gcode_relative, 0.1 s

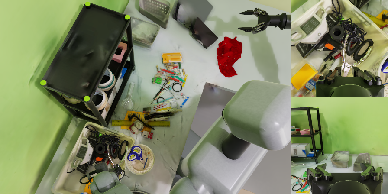R 290 -573 298, 84 46 -27, 48 -88 -2, 89. L 306 329 115, 25 -17 -95, -40 -91 6, 29. Camera 150 279 1273, 22 -25 -94, -75 -66 0

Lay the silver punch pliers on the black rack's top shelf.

T2 G91 G1 X0.8 Y-0.6 Z-3.6 A0.3 B0.0 C0.9 S28.6
